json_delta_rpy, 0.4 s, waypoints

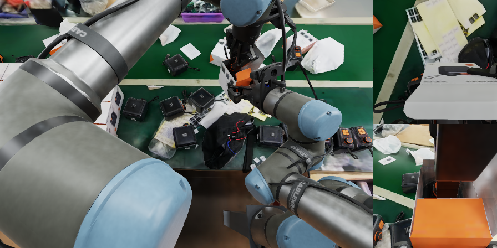R 461 -152 225, 75 34 -57, 42 -91 1, 61. L 502 -133 274, -3 2 -100, -90 -43 2, 30. Camera 76 8 752, 40 2 -92, 2 -100 -2

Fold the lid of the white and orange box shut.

{"right": {"position": {"x": 0.2, "y": 0.6, "z": 0.5}, "rotation": {"roll": 0.3, "pitch": 0.1, "yaw": 0.0}, "grip": 0.23}, "left": {"position": {"x": 0.0, "y": 0.0, "z": 25.0}, "rotation": {"roll": -0.3, "pitch": -0.8, "yaw": 0.0}}}
